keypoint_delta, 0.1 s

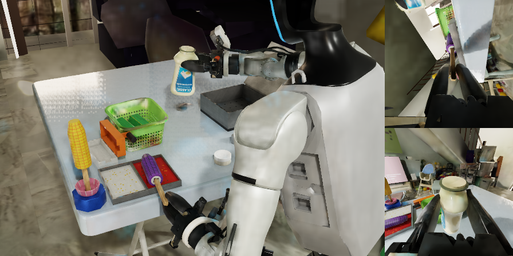R -16 387 1027, -99 3 12, 12 0 99, 44. L -50 547 695, -60 -12 79, -34 93 -12, 9. Camera 571, 0 48 87, 100 0 0

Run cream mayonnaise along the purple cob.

R500500500506500544495500457 L504500500506492505500508502
